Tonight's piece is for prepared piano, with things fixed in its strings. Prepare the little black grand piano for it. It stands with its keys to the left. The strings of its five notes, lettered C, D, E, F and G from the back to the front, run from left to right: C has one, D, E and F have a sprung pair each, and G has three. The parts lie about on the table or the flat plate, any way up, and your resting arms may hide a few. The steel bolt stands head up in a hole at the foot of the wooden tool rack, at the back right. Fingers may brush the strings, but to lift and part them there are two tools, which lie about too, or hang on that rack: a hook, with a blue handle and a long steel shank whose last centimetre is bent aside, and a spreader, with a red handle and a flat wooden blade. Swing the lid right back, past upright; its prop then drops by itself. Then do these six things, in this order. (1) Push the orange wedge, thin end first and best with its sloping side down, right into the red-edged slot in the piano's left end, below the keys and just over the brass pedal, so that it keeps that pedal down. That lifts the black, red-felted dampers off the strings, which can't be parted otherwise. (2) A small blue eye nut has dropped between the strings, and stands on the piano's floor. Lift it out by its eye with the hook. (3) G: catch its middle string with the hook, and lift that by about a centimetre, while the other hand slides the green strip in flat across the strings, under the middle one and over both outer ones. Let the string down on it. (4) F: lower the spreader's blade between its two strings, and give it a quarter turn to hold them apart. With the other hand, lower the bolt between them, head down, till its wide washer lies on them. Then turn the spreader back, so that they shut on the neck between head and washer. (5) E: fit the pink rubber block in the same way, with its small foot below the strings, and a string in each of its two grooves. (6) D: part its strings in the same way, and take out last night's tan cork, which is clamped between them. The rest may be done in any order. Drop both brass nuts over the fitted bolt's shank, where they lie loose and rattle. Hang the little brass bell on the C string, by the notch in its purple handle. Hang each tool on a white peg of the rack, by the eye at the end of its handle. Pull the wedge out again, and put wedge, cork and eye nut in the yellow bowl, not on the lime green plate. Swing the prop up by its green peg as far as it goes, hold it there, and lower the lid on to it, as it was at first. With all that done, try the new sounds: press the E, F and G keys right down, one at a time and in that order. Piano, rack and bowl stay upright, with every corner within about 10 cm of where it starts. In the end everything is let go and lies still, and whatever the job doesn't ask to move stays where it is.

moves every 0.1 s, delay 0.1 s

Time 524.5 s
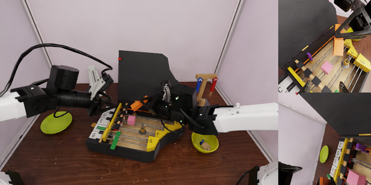C538 R508597361428524565547586520011 L475596354580548536544495410040

R546519487483497492490 L484524487474502498500
R544524487482497491490 L485524488475501498500
R545527486481496491490 L486525488474501498500
R545527484481496492490 L486526488473501499500
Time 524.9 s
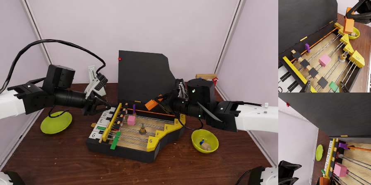C538 R523598361430536562551585508011 L470599354581551529545477414040

R543528483482496492490 L486527489473502499500
R543529482481496492490 L485526489473502498500
R542530481481495492490 L486523488473501497500
R541531481482495492490 L487519487474501497500
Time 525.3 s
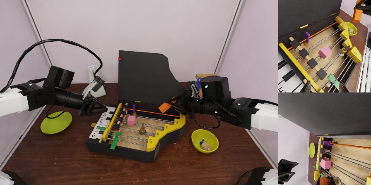C538 R535602361433546558555584496011 L466604355581554522546463420040

R541532480483494492490 L487518487474501496496
R540533478483493493490 L487518487473502496500
R538532478483493493490 L487516488474501496500
R538532478483493494490 L487514488474501496500
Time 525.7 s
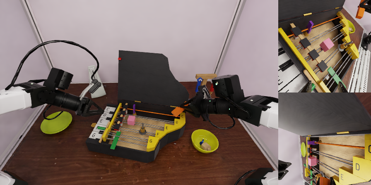C538 R551609361438559552560578483011 L462610355582556513547446431037

R536532477483492494490 L488510488474501495500
R534530477484492495490 L489507489475501494500
R534530477484492496490 L489506490475501494500
R533531478483492496490 L488506489475501493500
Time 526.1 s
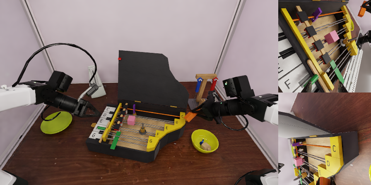C538 R562616360442567546564573475011 L458614355583555505548434442037

R531530479483492497490 L489504489476501493500
R527532479485492498490 L487505489474501492500
R521529481488492500490 L486505489473501492500
R511520484492492501490 L489502489477501492500
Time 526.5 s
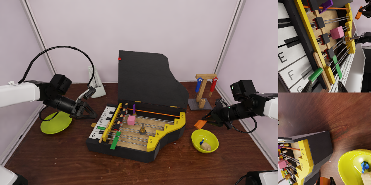C538 R574625358446576536568565466011 L454618356585553497547423457037

R502517484494493502490 L488502488475500492500
R495517484495493503490 L488501487474500491500
R493514484495495504490 L491497489478500492500
R493509487495496504490 L494501489479500492500
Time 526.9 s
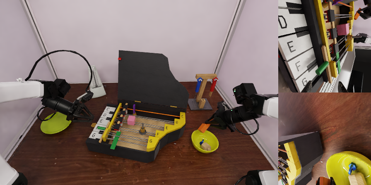C538 R577630357446578532570563466011 L449622356586550489546415474037

R493504490496496504490 L498500487482500492500
R493502491497496504490 L500499489483500491500
R493502491497497504490 L499499491485499492500
R493501491497497504490 L502497492488499493500
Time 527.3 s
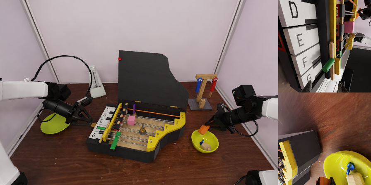C538 R577631356446578532571562466011 L448626355587547484544412484037

R493502491497497504490 L505495492491499493500
R494502490496497505490 L507494492493499493500
R494502490496497505490 L509496491493499493500
R494502490496497504490 L508497490492499494500
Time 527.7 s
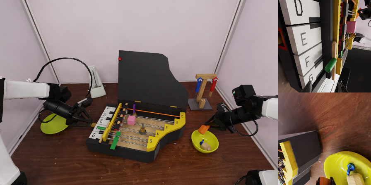C538 R577631357446578532571563467011 L448627355588545484543411484037

R494502490496497504490 L507497489491499494500
R494502490496497504490 L507496489491500495500
R494502490496497504490 L506495489491500495500
R494502490496497504490 L506495488491500495500
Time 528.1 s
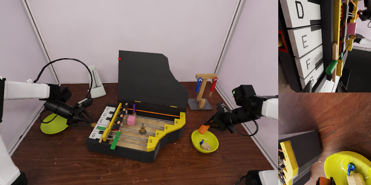C538 R576631357446578532571563467011 L449627355588545484543411485037

R494502490496497504490 L506495488491500495500
R494502490496498504490 L506495488491500495500
R496503491496498503490 L506495488492500495500
R497503493497499502490 L505495488492500495500
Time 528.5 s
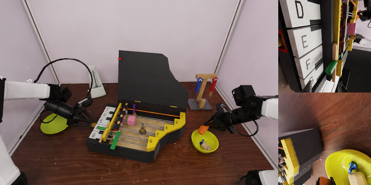C538 R575630355443577530569564468011 L449627355588545484543411485037

R499502494 L505495488492500495500
R499502495 L505495488491500495500
R499502496 L505495488491500495500
R500502496 L505495488491500495500
R500502496 L505495488491500495500
R500502496 L505495488491500495500
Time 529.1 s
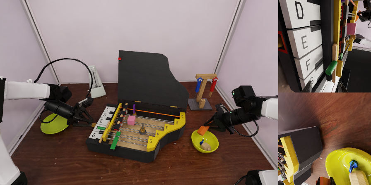C538 R575631355443576529569564468011 L449627355588545484543411485037

R500502496 L504496488492500495500
R500502496 L503497490493500496500
R500502496 L502498493495500498500
R500502497 L501498496496500499500
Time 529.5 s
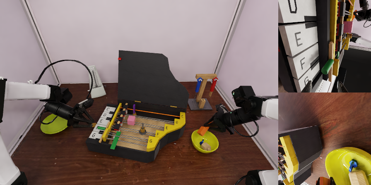C538 R575631355442577529569564467011 L450626354590541483539409488037

L500499496497500500500
L500499497497500500500
L500499497
L500500497
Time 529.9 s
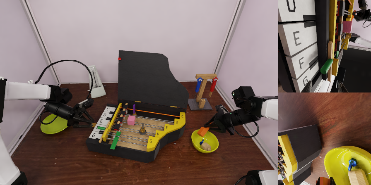C538 R575631354442577528569564467011 L450626353590540482539409489037

L500500497
L500500497
L500500497
L500499497
L500499497
L500500498
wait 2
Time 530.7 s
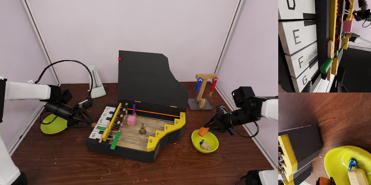C538 R575632354442577528569564466011 L450626353590540482539408490037

R500502500
R500505500
R500511501
R500515502
R500518505
R500518506
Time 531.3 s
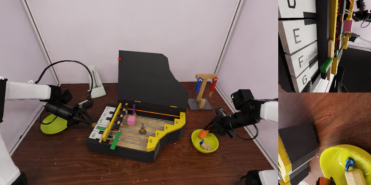C538 R575636352442577526569563465011 L450626353590540482539408491037

R500513508503500500490
R500510509504500500490
R500508509504500500490
R500508508503500500490
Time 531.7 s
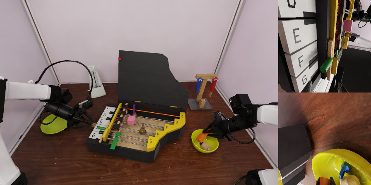C538 R575640352442577526569563465011 L450626353590540482539408491037

R500508507
R501506507
R500506506
R500506506
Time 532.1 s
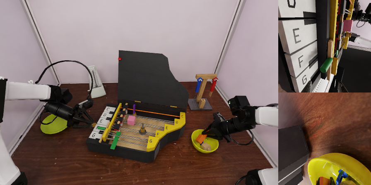C538 R575643353442577526569563465011 L450626353590540482539408491037

R500505506
R500503505
R500501505
R500500505
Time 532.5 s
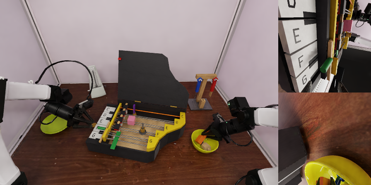C538 R575644353442577527569563465011 L450626353590540482539408491037

R500499505
R500499505
R500499505
R500499504
R500500504
R500500504
R500500504
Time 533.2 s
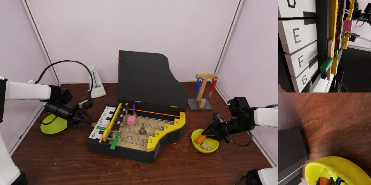C538 R575644353442577527569564466011 L450626353590540482539408491037

R500500503
R500500503
R500500503
R500499502
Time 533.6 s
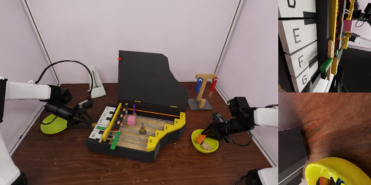C538 R575644354442577527569564466011 L450626353590540482539408491037

R500499502
R500499502
R500499502
R500499502
R500499502
R500499502
R500499502
R500499502501500500516
R500499502501500500516
R500499501501500500515
hold
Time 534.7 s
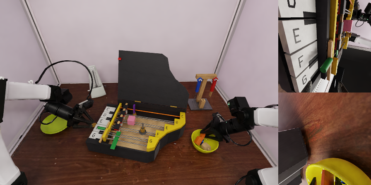C538 R575644354442577528569564466026 L450626353590540482539408491037

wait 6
R502498499
R504495498
R508490496
R510485493
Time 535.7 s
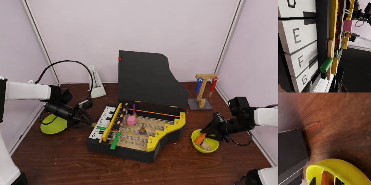C538 R576644354442577528569564466026 L450626353590540482539408491037

R512475492
R512467492
R510455493
R508448491501497500500
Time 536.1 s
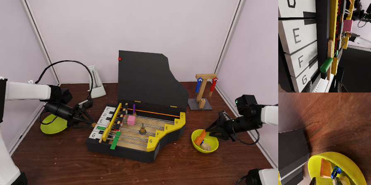C538 R581636353443576531568564466026 L450626353590540482539408491037

R496447497506494502505
R487449503512491505505
R479455510516489507507
R477457516520488507505
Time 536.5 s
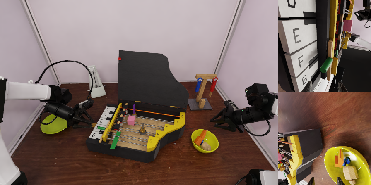C538 R581622355440572536568569475031 L450626353590540482539408491037

R474456522523487507507
R473453526527487507505
R474451529529487508507
R474451530530488508505
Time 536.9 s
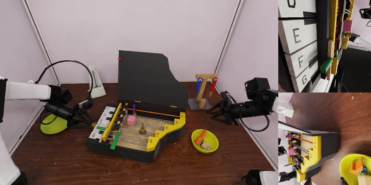C538 R574613361431559542564577498041 L450626353590540482539408491037

R474450531531488508507
R473450531531488508505
R474452531531488508507
R474455531530488508505
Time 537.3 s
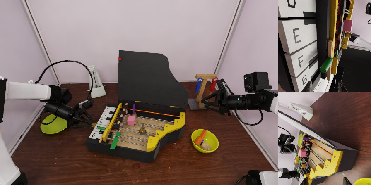C538 R569604368424544548559578522047 L450626353590540482539408491037

R474458530529488508507
R474459529529488508505
R474461528529488509507
R474462527529489509500
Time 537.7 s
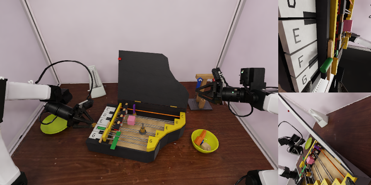C538 R563596376417526548550573546055 L450626353590540482539408491037

R474464526530489509505
R474465524530489508500
R474466523530489508500
R475466523530489508500
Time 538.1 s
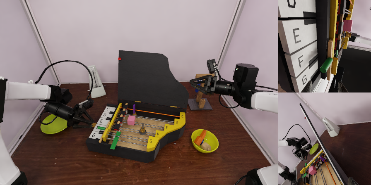C538 R556591385410507543538563568060 L450626353590540482539408491037

R475463523531489508500
R475458523533490509500
R474459520530491508500
R474462515526493507500
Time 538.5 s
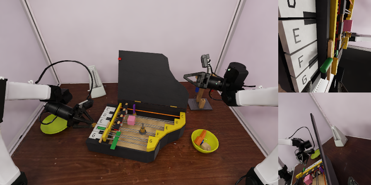C538 R550586393406492534526547585060 L450626353590540482539408491037

R475467510521495506500
R479471508517496506500
R484479506511498505500
R486484506506499504500
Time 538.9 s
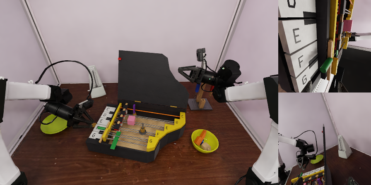C538 R545581395405484527520534592060 L450626353590540482539408491037

R487487504503500503500
R485487505502501503500
R485489507502501503500
R485491509501502503500
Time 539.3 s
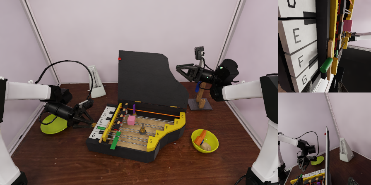C538 R542579394404483524518532593060 L450626353590540482539408491037

R486491511500503503500
R488492511500504503500
R491493510499504502500
R494494510499504502500
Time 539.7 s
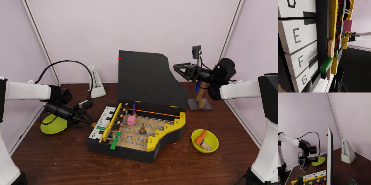C538 R540578394404483523517531593060 L450626353590540482539408491037

R495495510499504502500
R495493509500504503500
R495493509500504503500
R495493509500504503500
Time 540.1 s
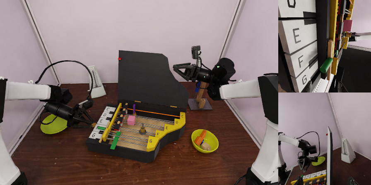C538 R540579395404483524517532593060 L450626353590540482539408491037

R495493509500504503500
R495493509500504503500
R495493509500504503500
R496494508500503502500
R498496506499503502500
R500499504
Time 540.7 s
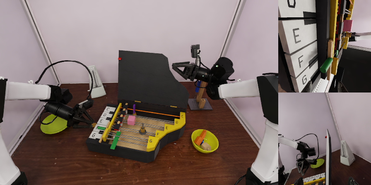C538 R539577396405481525519531593060 L450626353590540482539408491037

R500500503
hold
hold
hold
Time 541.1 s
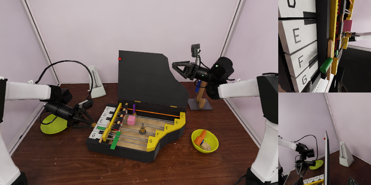C538 R539577397406481527520532593060 L450626353590540482539408491037

hold
R496500501 L502501499
R492499502 L505502499
R486497504 L510504497
